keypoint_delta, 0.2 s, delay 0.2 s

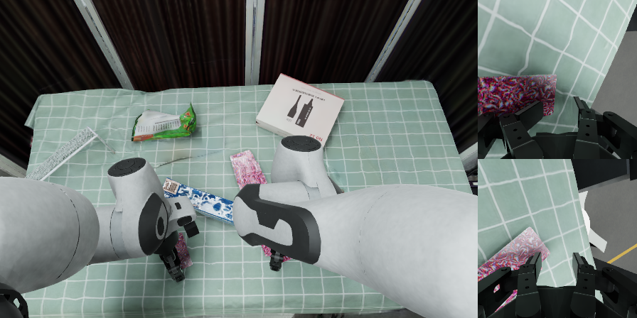R 83 824 102, -6 88 -48, -26 -48 -84, 40. L -159 860 79, 15 88 -46, 42 -48 -77, 40. Camera 878, -1 92 39, 100 1 0

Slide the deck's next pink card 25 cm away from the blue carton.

R506498498506504507512500497 L521446510479505483472518551
